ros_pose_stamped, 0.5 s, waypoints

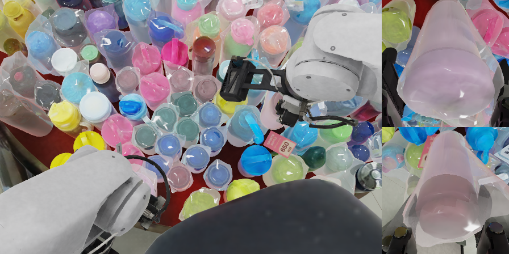R 319 -203 353, 0 0 -100, 81 -59 0, 55. L 251 115 314, -1 0 -100, 77 64 0, 85. Camera 194 21 1049, 20 -7 -98, -31 -95 0
right_pose: {position: {x: 0.3195, y: -0.2033, z: 0.3527}, orientation: {x: -0.891, y: -0.454, z: -0.001, w: 0.002}}
right_gripper: {position: 0.0548}
left_pose: {position: {x: 0.2514, y: 0.1151, z: 0.3137}, orientation: {x: -0.423, y: -0.906, z: 0.001, w: 0.003}}
left_gripper: {position: 0.0855}

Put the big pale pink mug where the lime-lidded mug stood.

right_pose: {position: {x: 0.3196, y: -0.2034, z: 0.3528}, orientation: {x: -0.891, y: -0.454, z: -0.001, w: 0.002}}
right_gripper: {position: 0.0141}
left_pose: {position: {x: 0.3299, y: 0.1959, z: 0.3215}, orientation: {x: -0.147, y: -0.989, z: 0.000, w: -0.001}}
left_gripper: {position: 0.0448}
